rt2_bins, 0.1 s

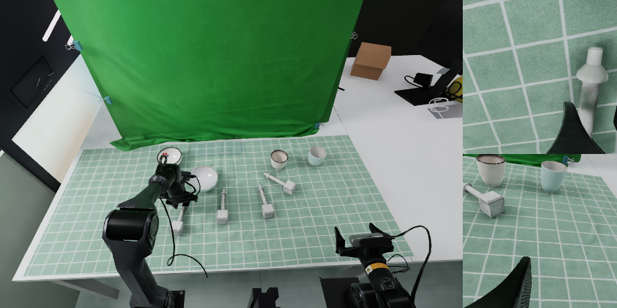R 175 -312 137, 93 -5 -37, 1 -99 17, 100. L 327 271 45, -3 1 -100, -17 -99 0, 35. Camera -84 70 855, 64 0 -77, -3 -100 -2

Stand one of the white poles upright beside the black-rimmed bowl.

0 128 128 128 128 128 128 0 128 128 126 129 130 129 167
